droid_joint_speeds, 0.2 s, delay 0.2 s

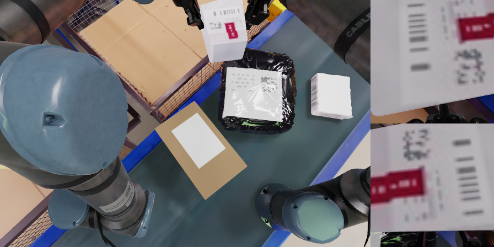R joints -72 -108 -88 -74 105 -73, 594 -172 609, -9 25 -97, 100 4 -8, 39. L joints -97 -111 -89 -70 63 79, 589 -17 594, -6 -44 -89, -100 -5 9, 0. Camera 75 -1 1147, 27 4 -96, 5 -100 -2

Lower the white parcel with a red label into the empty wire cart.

[0.04, -0.11, 0.15, -0.03, -0.04, 0.10, 0.55, 0.07, -0.12, 0.16, -0.13, -0.02, 0.15, 1.00]
